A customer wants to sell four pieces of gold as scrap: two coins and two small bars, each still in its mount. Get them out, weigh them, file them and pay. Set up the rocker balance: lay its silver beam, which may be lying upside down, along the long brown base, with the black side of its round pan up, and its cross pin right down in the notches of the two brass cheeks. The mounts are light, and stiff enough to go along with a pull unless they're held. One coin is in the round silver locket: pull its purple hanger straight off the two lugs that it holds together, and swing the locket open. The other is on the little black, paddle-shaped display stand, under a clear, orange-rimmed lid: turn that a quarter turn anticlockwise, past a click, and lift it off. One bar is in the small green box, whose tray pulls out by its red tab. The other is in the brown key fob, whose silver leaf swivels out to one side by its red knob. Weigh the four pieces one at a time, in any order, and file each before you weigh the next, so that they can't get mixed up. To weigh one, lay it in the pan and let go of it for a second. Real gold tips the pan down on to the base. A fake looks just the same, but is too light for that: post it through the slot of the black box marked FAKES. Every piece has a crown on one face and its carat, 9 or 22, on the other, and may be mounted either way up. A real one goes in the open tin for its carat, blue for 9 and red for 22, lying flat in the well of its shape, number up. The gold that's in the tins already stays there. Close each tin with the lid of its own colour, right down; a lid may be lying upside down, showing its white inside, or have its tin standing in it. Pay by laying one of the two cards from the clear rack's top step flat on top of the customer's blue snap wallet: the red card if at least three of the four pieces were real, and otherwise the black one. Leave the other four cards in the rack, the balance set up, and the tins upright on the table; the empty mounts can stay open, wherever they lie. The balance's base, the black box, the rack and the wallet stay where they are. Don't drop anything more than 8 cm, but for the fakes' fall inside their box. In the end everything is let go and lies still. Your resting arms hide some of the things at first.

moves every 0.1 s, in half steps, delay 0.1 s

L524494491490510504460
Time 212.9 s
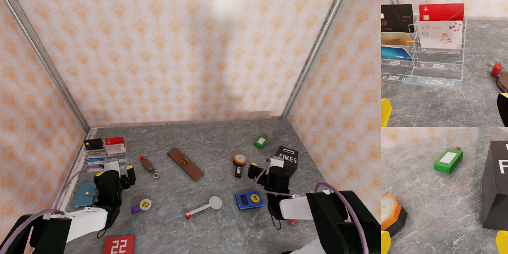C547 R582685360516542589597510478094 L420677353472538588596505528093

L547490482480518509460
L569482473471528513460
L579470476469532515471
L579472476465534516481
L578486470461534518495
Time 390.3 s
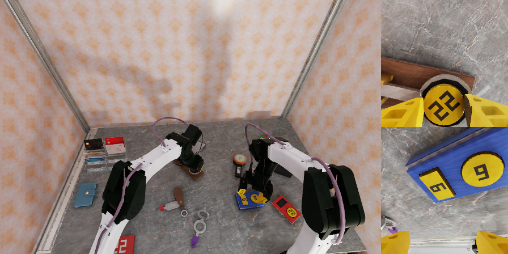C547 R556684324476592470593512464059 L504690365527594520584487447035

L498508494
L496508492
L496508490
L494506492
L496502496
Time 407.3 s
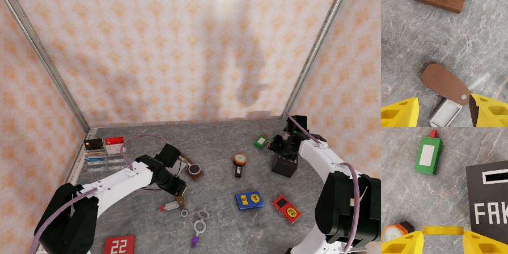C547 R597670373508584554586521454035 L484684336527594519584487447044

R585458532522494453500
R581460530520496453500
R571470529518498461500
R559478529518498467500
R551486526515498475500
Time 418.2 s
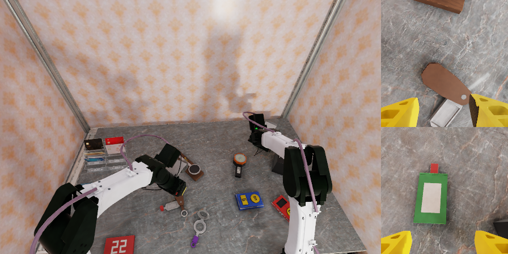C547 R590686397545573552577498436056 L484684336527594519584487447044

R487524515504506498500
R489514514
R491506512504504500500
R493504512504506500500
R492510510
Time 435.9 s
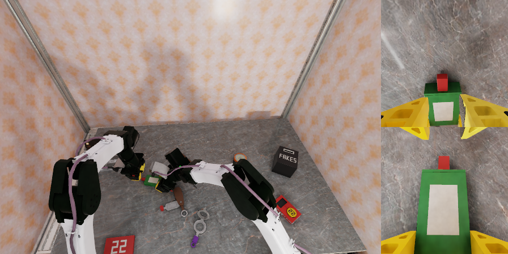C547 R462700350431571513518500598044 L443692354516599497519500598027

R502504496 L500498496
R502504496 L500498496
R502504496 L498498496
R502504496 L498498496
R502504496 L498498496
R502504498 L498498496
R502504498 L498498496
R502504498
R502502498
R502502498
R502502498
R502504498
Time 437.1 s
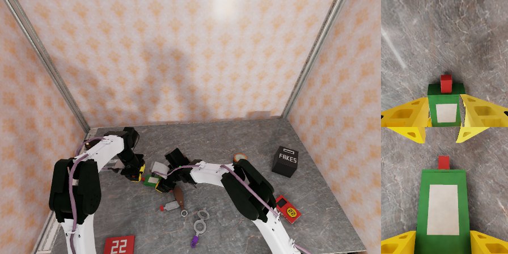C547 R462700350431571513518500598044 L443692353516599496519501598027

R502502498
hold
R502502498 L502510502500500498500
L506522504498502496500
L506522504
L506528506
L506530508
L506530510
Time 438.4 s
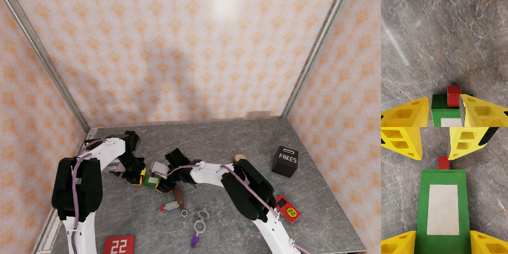C547 R462700350431571513518500598044 L444697352518598492518504598027

L509522516506502498500
L509520514506504498500
L509518514506502498500
L509518514506502498500
L509518514506502498500
L509518514506502498500
L507518514
L505518512
L505518512
L507518512
L507518512
L505518512
L505518512
L505518512
L507518512
L507518512
L505518512
L503504512
L501492512
L499480514
L499468516
L497460516506502498500
L497452516
L495454512
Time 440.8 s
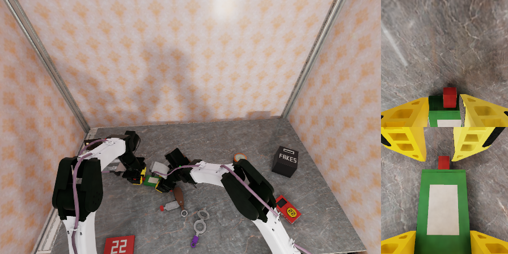C547 R462700350431571513518500598044 L444697353518598494519503598027

L494460508
L496466506
L496468506
L496468506
L496468508
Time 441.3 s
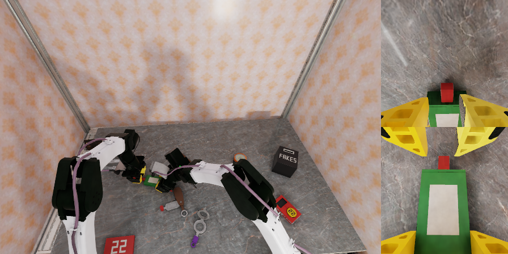C547 R462700350431571512518500598044 L444695353518598494519503598027

L496472506
L498480502
L500486500
L500488500
L500488504
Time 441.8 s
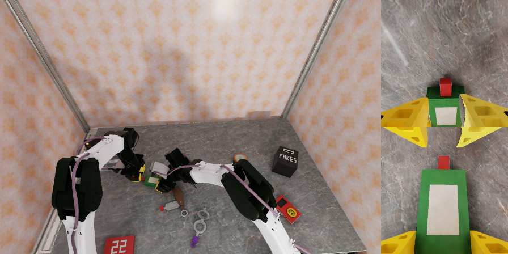C547 R462700350431571512518500598044 L443693354518598493519503598027

L500488504
L502490504
L500494504
hold
hold
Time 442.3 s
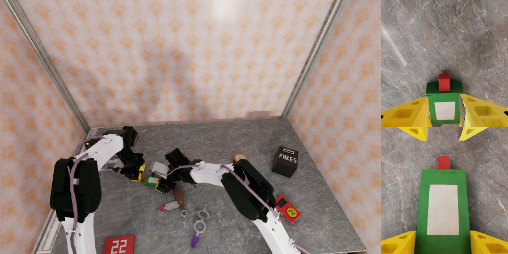C547 R462700350431571512518500598044 L443691354518598495519501598027

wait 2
L502514500
L506526498
L506526498
L506534498
L508542494
L508544494
L510544494
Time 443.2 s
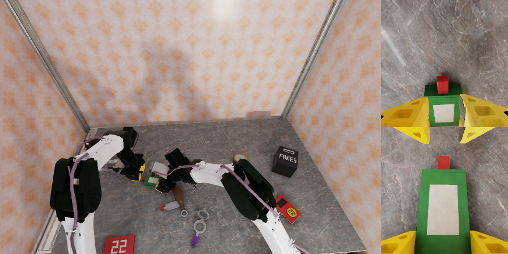C547 R462700350431571512518500598044 L443693354519598495519501598027

L510544496
L508544496
L508544494
L510546494
L510546492
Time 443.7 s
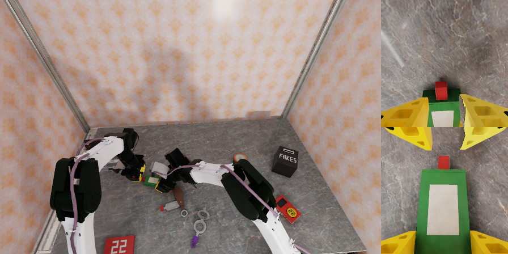C547 R462700350431571512518500598044 L443695355519598497519499598027

L508542492494500502500
L508540492494500502500
L508540490492500502500
L508540490492500502500
L508540490492500502500
L508538490494500502500
L506532490
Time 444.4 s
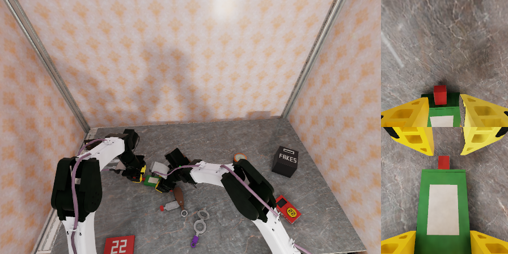C547 R462700350431571512518500598044 L444698354519598496520500598027

L502518494
L500506502
hold
hold
hold
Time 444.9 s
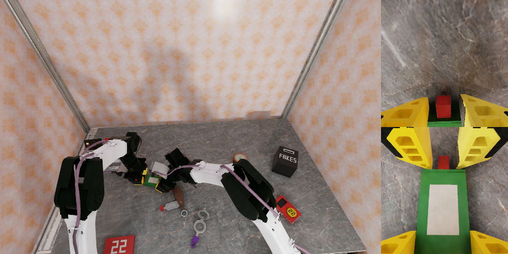C547 R462700350431571512518500598044 L445700354518598495519501598027

hold
L498500498498500500480
R500502500 L498500498498500500480
L490500500498500500491
L480500503
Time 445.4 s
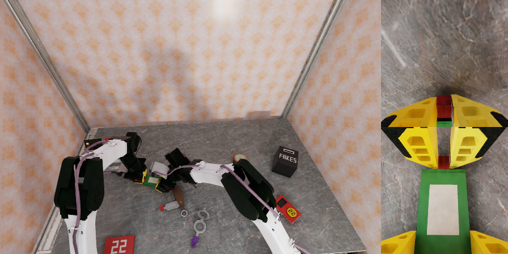C547 R462700350431571513518500598044 L445700354518598495519502598011

L466500506
L454500508
L441500511
L437500511
L449500510
L456500508
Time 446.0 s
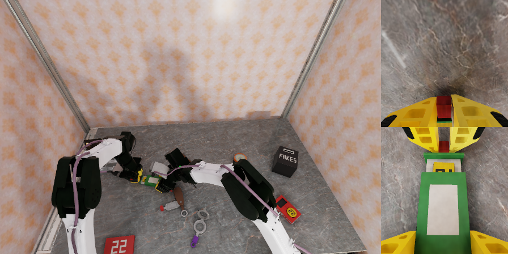C547 R462700350431571513518500598044 L438700355519598495519501598011

L462500506
L458500508
L456500508
L451500510
L449500510
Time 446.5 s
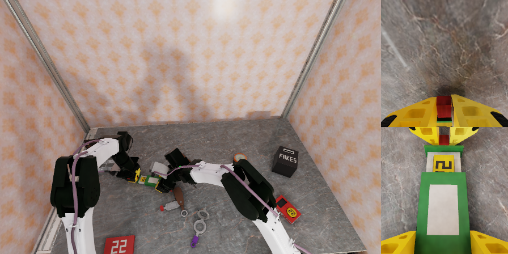C547 R462700350431571512518500598044 L436700355521598494520502598011

L449500510
L453500510
L460500508
L464500508
L466500508
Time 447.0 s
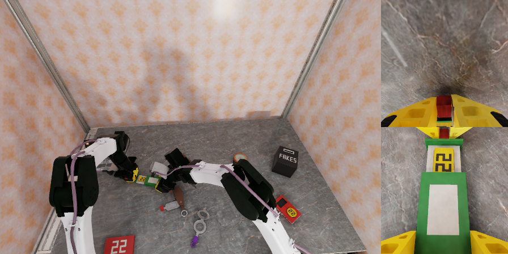C547 R462700350431571512518500598044 L434700356521598494520502598011

L466500508
L466500508
L470502507
L478502505
L486502503
L490500504
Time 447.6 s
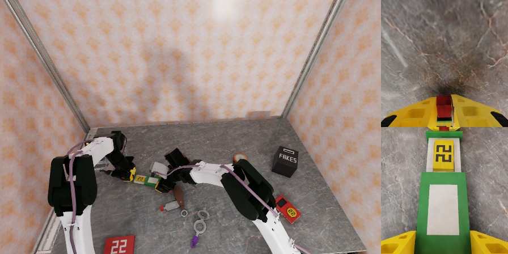C547 R462700350431571512518501598044 L431700356521597494519502598011

L490500504
L490500504
L492500504
L492500504
L494500502
L496502502
hold
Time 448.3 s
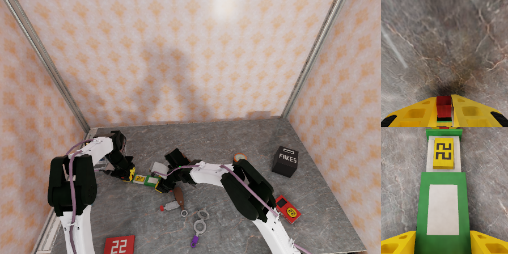C547 R462700350431571512518501598044 L431700356521598494520502598011

hold
hold
R502500500500500498530 L498502502502500502524
R502500500500500498530 L498500502502500502524
R500496502502500500520 L506500500500500498515
R498492510 L524496495499500488500
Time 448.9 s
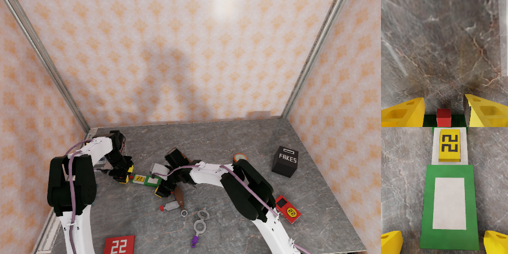C547 R463701349432573510516502599072 L426701357513599495519502598034

R498492510 L530496493499500486500
R498492510 L530496493499500484500
R506484508 L526484495499500486500
R514474505 L520472495499500488500
R532460498 L518448495498500492500
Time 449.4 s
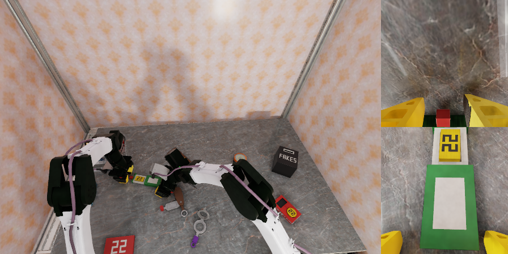C547 R463701349432572510516502599072 L427701357515599495519502598034

R549446486502504500500 L518424495
R565438473500508498500 L526422495502500506500
R570430469500512498500 L533430490505500518500
R563426471502514500500 L537440484507500526500
R557420473506514502500 L533444484508498534500
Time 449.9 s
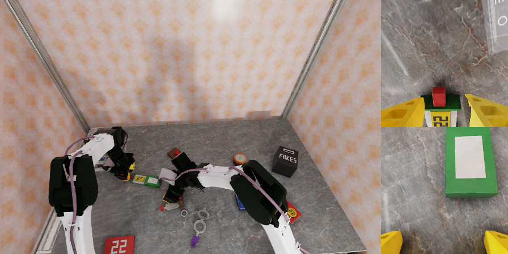C547 R476701339439579508519506598073 L432695358510599496521502598034

R553412475508516504500 L523452481508494538500
R549410474510514504500 L515462481508492538500
R547410474510514506500 L515468481510492543500
R539412480512514509500 L515468483512494543500
R533420484512514509500 L513466489514494541500
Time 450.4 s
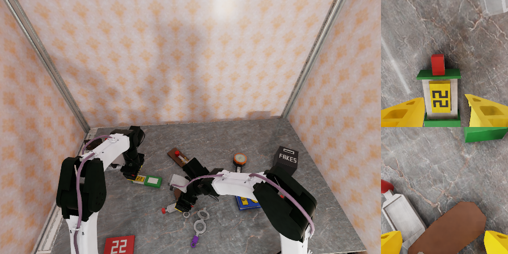C547 R490696330445583510527506596073 L439693356487599498522505597034

R523424489512512511500 L512466491514494539500
R514430493512510511500 L506468492514492537500
R508432494511508513500 L504472492512492535500
R502434498511506513500 L502476490511494531500
R496436502511504513500 L496480490507494526500
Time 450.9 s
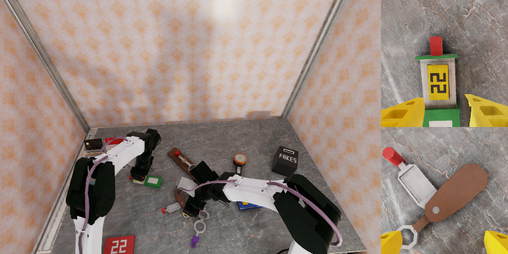C547 R497693325449585512532506594073 L444692355469595505522502598034

R494438504511504515500 L495484488505494524500
R494440502511502515500 L497490486503494524500
R494440500511502515500 L501496486503496526500
R494438502513504515500 L505500486501496526500
R490438506513504515500 L501498486499496524500
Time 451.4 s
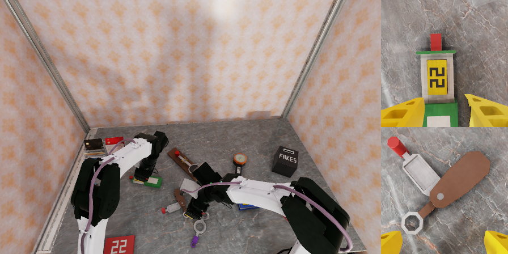C547 R500692323450586512534506594073 L446692355460591508520500598034

R486440507513502515500 L494492490499496518500
R482442509513500517500 L490484494501498514500
R479442511513500517500 L490482496502498510500
R477442511513500517500 L490482496500498510500
R477442511513500517500 L492484496500498508500
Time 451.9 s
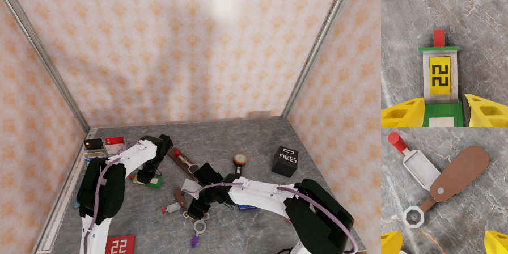C547 R500691323451586513534506594073 L446693354455589507519502598034

R479448511513500517500 L494486496500500506500
R483460511509500512500 L496492496
R486478509508500508500 L498494496
R490490508504500506500 L500496498
R490492508
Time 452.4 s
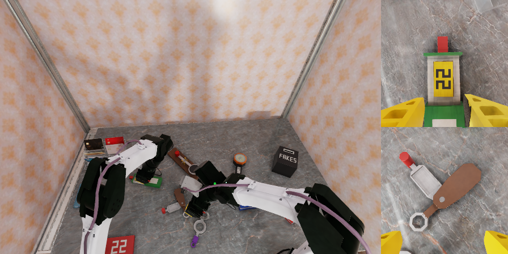C547 R499685324446583516534504594073 L445691353452588507519503598034

R494494506
R496496504
R498498502
hold
hold
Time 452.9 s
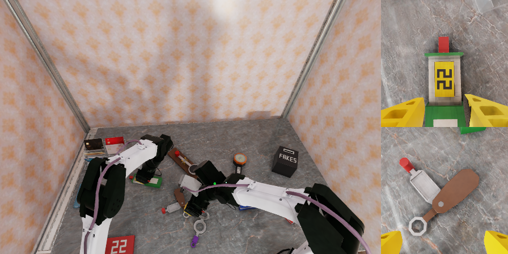C547 R498685324445582518534503594073 L445691353452588507519503598034

L496504502502500500500
L492510502504502500500
L488518503504504502500
L484524503506506502500
L482524507506506502500
L482520509506504500500
L487512513508502498500
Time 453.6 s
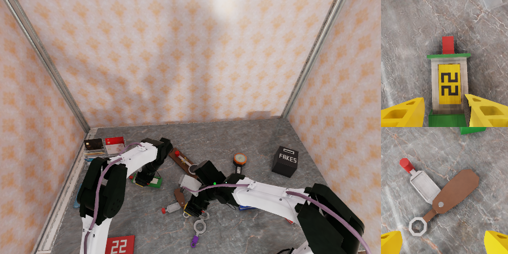C547 R498685324445582517534503594073 L444695352451587507521504598034

L485512511506502498500
L482514509
L480514509
L480516509
L480516509
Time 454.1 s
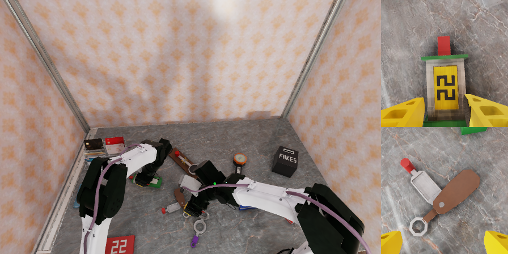C547 R498685324445582517534503594073 L443697353451587509522502598034

L482516505
L484514503
L486510503
L486510503
L486508503
